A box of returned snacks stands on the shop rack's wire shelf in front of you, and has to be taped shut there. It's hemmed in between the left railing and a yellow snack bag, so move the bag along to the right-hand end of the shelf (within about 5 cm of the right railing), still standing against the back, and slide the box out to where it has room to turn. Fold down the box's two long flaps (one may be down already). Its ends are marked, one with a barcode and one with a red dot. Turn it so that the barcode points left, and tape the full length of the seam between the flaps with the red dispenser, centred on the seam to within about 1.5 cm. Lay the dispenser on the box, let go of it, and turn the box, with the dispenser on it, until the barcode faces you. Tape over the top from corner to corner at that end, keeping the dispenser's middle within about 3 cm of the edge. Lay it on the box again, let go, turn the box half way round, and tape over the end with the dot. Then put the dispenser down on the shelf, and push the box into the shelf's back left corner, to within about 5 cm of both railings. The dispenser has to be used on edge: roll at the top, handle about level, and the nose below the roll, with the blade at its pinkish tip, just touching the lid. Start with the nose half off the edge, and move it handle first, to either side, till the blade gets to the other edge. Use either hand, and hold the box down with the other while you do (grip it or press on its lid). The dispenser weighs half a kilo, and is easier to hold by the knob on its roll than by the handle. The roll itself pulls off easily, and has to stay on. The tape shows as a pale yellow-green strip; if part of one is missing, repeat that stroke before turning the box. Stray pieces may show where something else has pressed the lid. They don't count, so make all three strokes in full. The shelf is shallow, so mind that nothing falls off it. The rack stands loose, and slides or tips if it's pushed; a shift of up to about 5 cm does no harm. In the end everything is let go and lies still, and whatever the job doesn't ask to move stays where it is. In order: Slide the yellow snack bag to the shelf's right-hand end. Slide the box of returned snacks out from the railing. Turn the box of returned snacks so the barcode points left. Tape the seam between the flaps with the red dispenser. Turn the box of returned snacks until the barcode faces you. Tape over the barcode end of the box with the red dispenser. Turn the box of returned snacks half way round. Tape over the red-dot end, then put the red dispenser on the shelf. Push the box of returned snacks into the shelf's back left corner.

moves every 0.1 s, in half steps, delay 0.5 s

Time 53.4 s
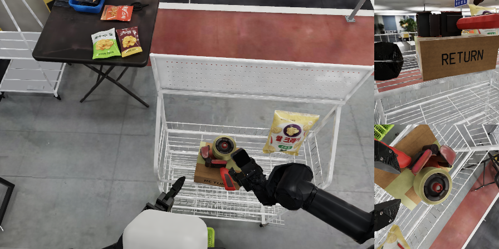C563 R561761339491576565577464553049e625684251 L504787336551533579482594472000e400746240

R520576457537444451500
R515586454539440451500
R515594456537440453500
R516598460536442456500
R528580478528460468500
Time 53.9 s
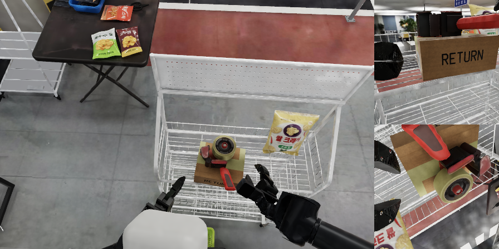C563 R571769336492559580546431556049e627684237 L504787336551533579482594472000e400746240

R533552501522474479500
R522524508512486489500
R513512501
hold
hold
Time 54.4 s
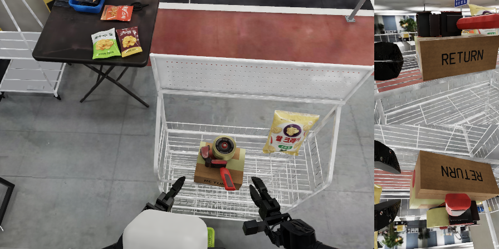C563 R574786330470537588495407537049e627689236 L504787336551533579482594472000e400746240

hold
R494508528500500500460 L515508521502500498500
R485516556500498500460 L529516541
R485510563502498500460 L526514544
R489510562502498498477 L527514541502500500500
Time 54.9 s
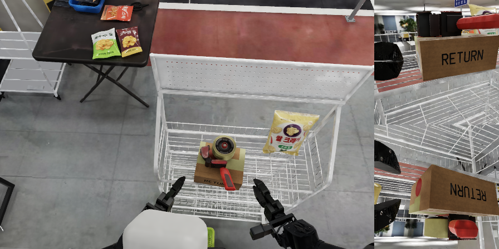C563 R577789331466534588488406532049e626692240 L504787336551533579482594472000e401746241

R483516565502498498491 L534518544503502497500
R485506556 L528514535
R484502542500494500500 L524508505500502500500
R479502537498488498500 L532502479500506500500
R482496551497478497500 L534502456500512500500
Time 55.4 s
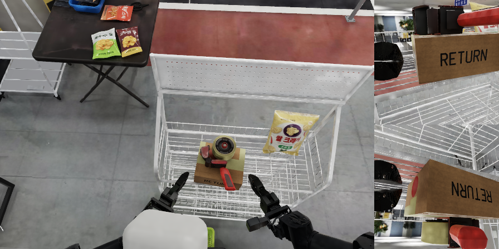C563 R573793341465535587487406532000e624697246 L509790343552532579483595473000e406749244

R490496557495468495500 L527502443500516500500
R482494559495464495500 L535502433500518500500
R477494556493464495500e474516552 L543502434498516498500
R470496549492462493500e468520560 L549500441498516498500
R466498544493464495500 L550498446500516498500
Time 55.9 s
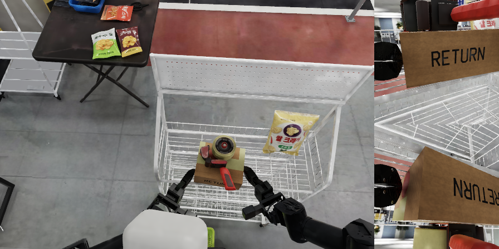C563 R569795352457537582483407533000e621701255 L515792345554530578483595475000e411750247

R473498526496478499500 L535496464500510498500
R471498518497480497500 L533494475500508498500
R470502514495478495500 L534494478500508498500
R467502519495478497500 L534494478502508498500
R472502512496482499500 L528494486502506498500
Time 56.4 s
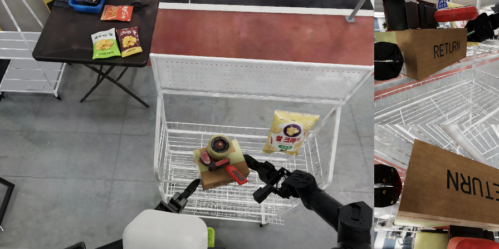C563 R565795365437546563467411531000e615703267 L522793332563531571479595477000e409750246

R485504507496488499500 L516494486
R495504505498492498500 L505494487
R502504508 L499496486
R504502511 L495500485
R507498515500498500500 L495502485500502500500
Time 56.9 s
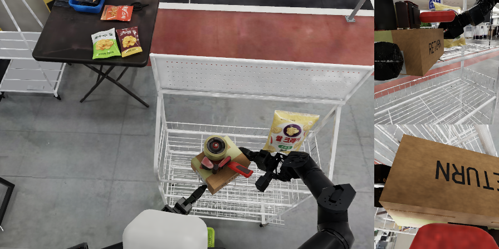C563 R560795371429549551459413528000e606706279 L528793327567531567478595478000e410750245

R509498512e466512524 L498500488
R508500510 L499500494
R509500504 L501500496
L501502496
L501502496
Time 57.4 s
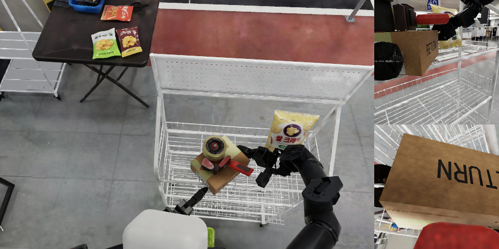C563 R560796373427550547458413527000e599708285 L528792324568530567479595479000e409750244

hold
hold
hold
R515496485502508500500 L481500525500492500500
R532494467502518502500 L463500549500484500500
